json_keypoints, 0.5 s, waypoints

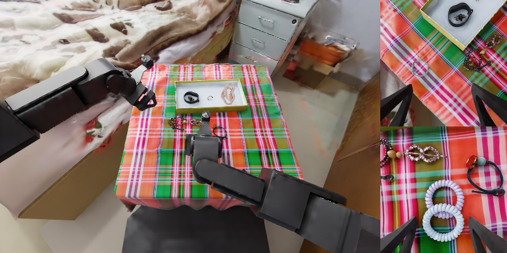R 463 -20 21, 45 -4 -89, -8 -100 0, 70. L 594 175 123, 34 -32 -88, -70 -71 -1, 82. Base. Camera 217 25 569, 50 0 -86, 0 -100 0
{"right": {"points": [408.5, -15.8, 128.5, 466.4, 24.8, 21.5, 458.7, -65.2, 21.4]}, "left": {"points": [553.9, 214.0, 229.3, 558.6, 138.9, 122.8, 630.2, 211.1, 123.6]}, "base": [0.0, 0.0, 0.000]}

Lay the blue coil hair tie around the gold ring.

{"right": {"points": [407.4, -15.0, 122.1, 464.4, 22.6, 14.5, 457.5, -63.0, 15.2]}, "left": {"points": [553.7, 214.1, 229.2, 558.5, 139.0, 122.8, 630.2, 211.0, 123.8]}, "base": [0.0, 0.0, -0.001]}
